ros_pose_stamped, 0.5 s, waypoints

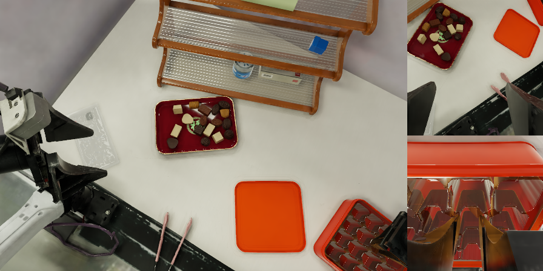R 299 -433 49, 9 -1 -100, -17 -99 0, 22. L 135 213 319, 70 -56 -44, -51 -83 24, 86. Camera 150 -2 761, 23 14 -96, 51 -86 0
right_pose: {position: {x: 0.2988, y: -0.4332, z: 0.0485}, orientation: {x: 0.995, y: -0.083, z: 0.046, w: 0.004}}
right_gripper: {position: 0.0221}
left_pose: {position: {x: 0.1346, y: 0.2127, z: 0.3187}, orientation: {x: 0.832, y: -0.168, z: 0.472, w: 0.239}}
left_gripper: {position: 0.0862}

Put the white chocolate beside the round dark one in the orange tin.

right_pose: {position: {x: 0.3003, y: -0.4304, z: 0.1035}, orientation: {x: 0.995, y: -0.083, z: 0.051, w: 0.005}}
right_gripper: {position: 0.0211}
left_pose: {position: {x: 0.1344, y: 0.2125, z: 0.3184}, orientation: {x: 0.832, y: -0.168, z: 0.472, w: 0.239}}
